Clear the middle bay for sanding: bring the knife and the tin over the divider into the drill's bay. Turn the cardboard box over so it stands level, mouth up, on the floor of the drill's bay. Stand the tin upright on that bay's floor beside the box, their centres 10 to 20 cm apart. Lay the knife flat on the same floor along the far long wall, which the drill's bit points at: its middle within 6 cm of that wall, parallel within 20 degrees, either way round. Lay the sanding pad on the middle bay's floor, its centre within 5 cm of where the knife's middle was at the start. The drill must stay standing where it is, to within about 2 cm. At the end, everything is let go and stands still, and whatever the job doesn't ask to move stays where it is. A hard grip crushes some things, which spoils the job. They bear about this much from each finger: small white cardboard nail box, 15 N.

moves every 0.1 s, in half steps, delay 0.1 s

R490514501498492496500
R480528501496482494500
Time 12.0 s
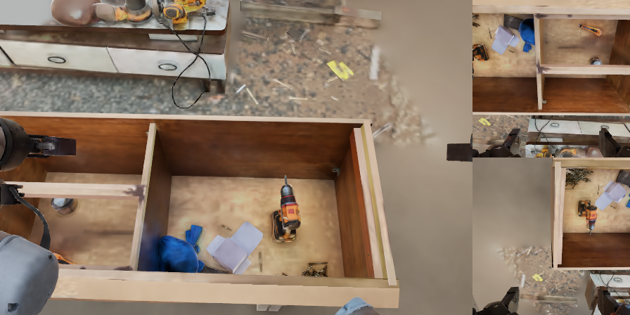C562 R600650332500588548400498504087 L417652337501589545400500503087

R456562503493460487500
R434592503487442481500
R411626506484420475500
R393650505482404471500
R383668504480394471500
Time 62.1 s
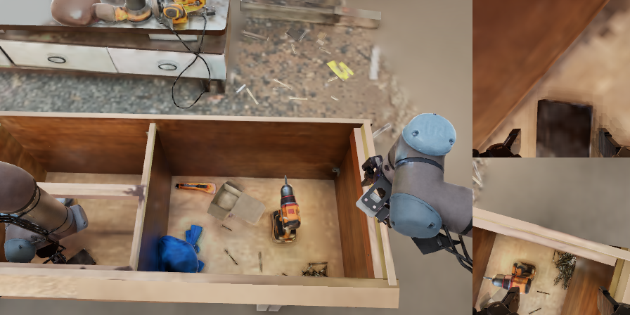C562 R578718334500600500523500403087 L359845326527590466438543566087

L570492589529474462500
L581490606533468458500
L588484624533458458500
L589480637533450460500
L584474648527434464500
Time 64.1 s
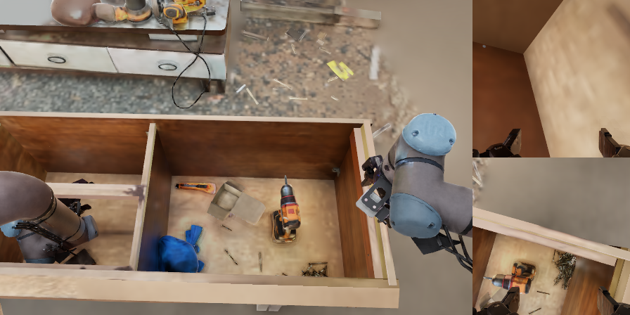C562 R578718334500600500523500403087 L371832390544568559474572436087

L414470532467374430500
L410474526467374428500
L409482514467374428500
L407490506467374428500
L410502494467378430500
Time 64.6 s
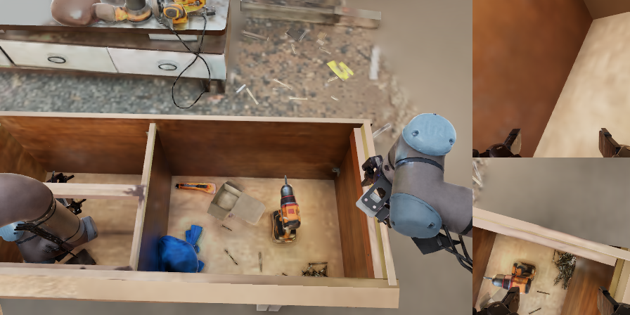C562 R578718334500600500523500403087 L359829395525568569545555430087

L413514488467380433500
L429524483470398444500
L443530484473416454500
L463524487480442469500
L478514492487464481500
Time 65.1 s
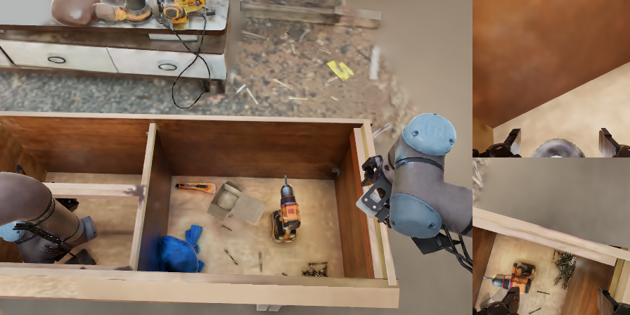C562 R578718334500600500523500403087 L347832393508574567590523463087

L488506497493482489500
L494500500496492496500
hold
L498498502
L498496502
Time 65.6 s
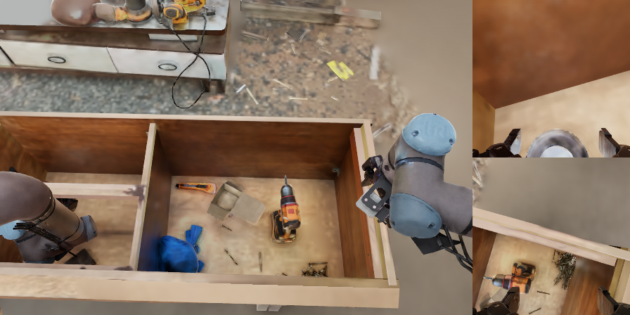C562 R578718334500600500523500403087 L345834392505576564595516473087

hold
hold
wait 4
L494514496496488494500
L489528491491478487500
L483548487483466481500
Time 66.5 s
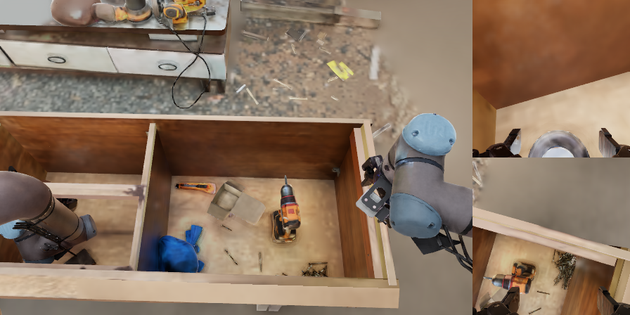C562 R578718334500600500523500403087 L345833392505577564595516473087

L481566481478456476500
L483568481478458476500
L487566483479462479500
L493550487485474485500
L497534492491484491500
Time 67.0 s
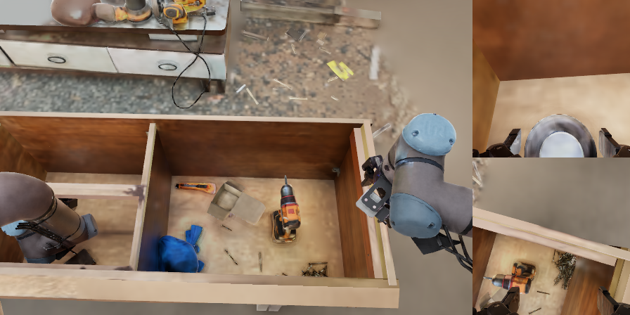C562 R578718334500600500523500403087 L342841390502582557600503492087

L500518494494492496460
L500508496496496498460
L500502498498498498460
L500500498
L510492499502506498460
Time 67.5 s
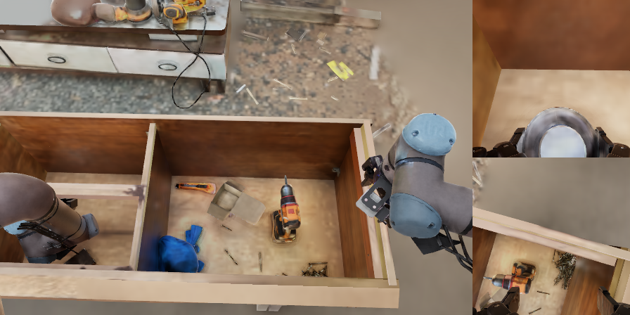C562 R578718334500600500523500403087 L342844389501584554600500497079

L520486497504512498460
L540476497508526497460
L558466496510536497490
L564468496510540497490
L567470495508542497490
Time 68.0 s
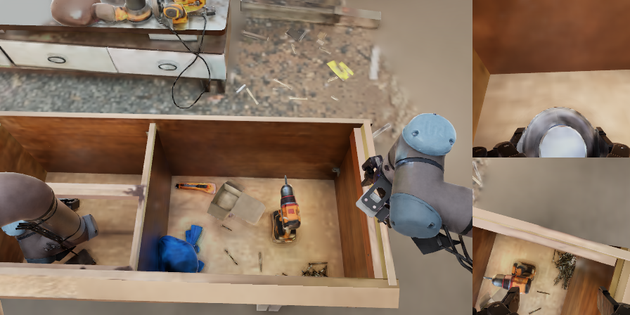C562 R578718334500600500523500403087 L346842389508583556599499488078

L548478497506530496490
L532486496504520496490
L518492497502510498490
L508496499
L504498500
